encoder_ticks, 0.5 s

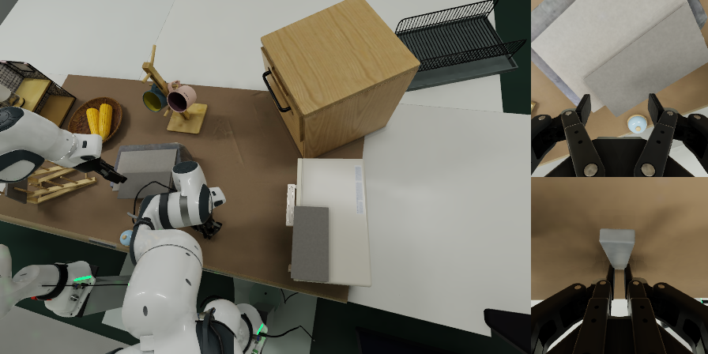R joints 85 -12 -64 -145 2 115 26, 290 -217 19, -45 2 -89, -4 -100 0, 14. L joints -60 -7 19 -116 2 109 -14, 416 76 214, 0 0 -100, -43 -91 0, 70. Camera 255 -583 921, 30 20 -93, 20 -97 -15
3020,1909,1316,397,2072,3359,2346,14,1364,1966,2266,731,2071,3283,1894,70

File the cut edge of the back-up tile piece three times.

3024,1910,1310,399,2072,3358,2344,53,1376,1944,2273,714,2082,3274,1886,42
